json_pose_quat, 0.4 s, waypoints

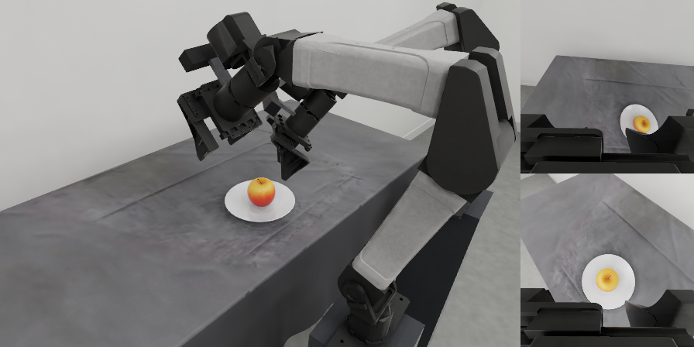R 323 55 110, 44 43 -79, 70 -72 0, 73. L 340 245 235, 75 -2 -67, -2 -100 1, 74. Camera -105 647 557, 55 -64 -54, -76 -65 0
{"right": {"position": [0.323, 0.055, 0.110], "rotation": [0.123, -0.875, -0.357, -0.302], "gripper": 0.073}, "left": {"position": [0.340, 0.245, 0.235], "rotation": [0.009, 0.913, -0.004, 0.409], "gripper": 0.074}}

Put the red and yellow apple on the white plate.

{"right": {"position": [0.328, 0.057, 0.114], "rotation": [0.125, -0.874, -0.356, -0.305], "gripper": 0.074}}
